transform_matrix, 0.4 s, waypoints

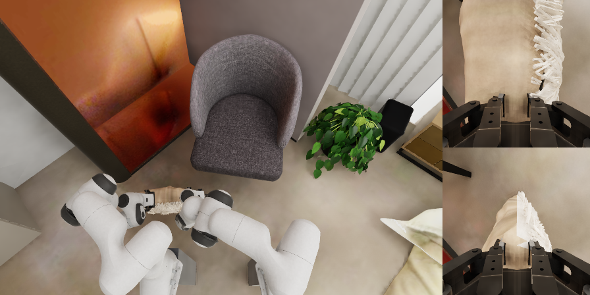R 411 197 400, 28 10 -95, -96 -7 -29, 22. L 391 431 408, 29 -17 -94, -96 -8 -28, 22. Camera -82 -36 1961, 48 2 -88, 1 -100 -2
right matrix: 0.096 -0.955 0.280 0.411 -0.992 -0.070 0.101 0.197 -0.077 -0.288 -0.955 0.400; gripper: 0.022
left matrix: 0.024 -0.956 0.292 0.391 -0.982 -0.077 -0.170 0.431 0.185 -0.283 -0.941 0.408; gripper: 0.022

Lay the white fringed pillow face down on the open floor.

right matrix: 0.092 -0.958 0.272 0.412 -0.993 -0.067 0.100 0.197 -0.078 -0.279 -0.957 0.392; gripper: 0.000
left matrix: 0.015 -0.956 0.292 0.393 -0.984 -0.066 -0.165 0.433 0.177 -0.285 -0.942 0.405; gripper: 0.000
